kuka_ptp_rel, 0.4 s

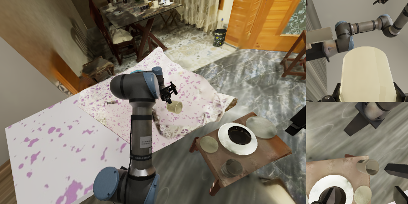R joints -74 -87 -92 -110 105 150, 384 -262 352, -37 16 -91, -61 70 37, 87. L joints -73 -146 -66 -160 65 106, 481 195 177, -73 -66 19, 0 27 96, 73. Camera 70 2 785, 51 41 -75, 41 -89 -20

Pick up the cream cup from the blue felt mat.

R: GRIP(87.6)
L: PTP_REL {A1 -0.16, A2 -1.30, A3 0.94, A4 -4.46, A5 -2.97, A6 4.50}
L: GRIP(33.7)
